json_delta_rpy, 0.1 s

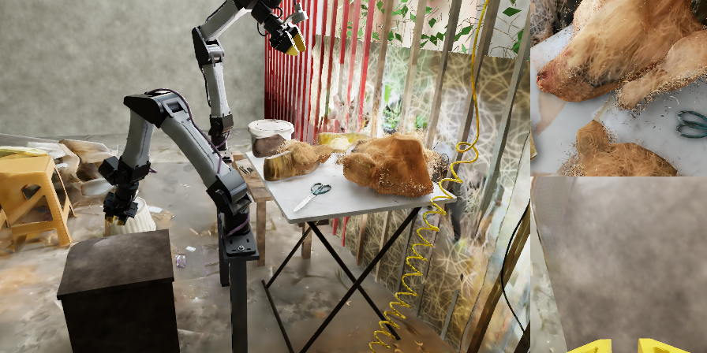R -363 6 564, -38 34 -86, 90 -8 -43, 11. L 260 118 1081, 67 -36 -65, -50 -87 -4, 94. Camera -82 -1117 1191, 17 90 -40, 98 -18 1

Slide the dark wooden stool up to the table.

{"right": {"position": {"x": -21.4, "y": -16.6, "z": -13.7}, "rotation": {"roll": -0.2, "pitch": 1.2, "yaw": 1.8}, "grip": 0.11}}
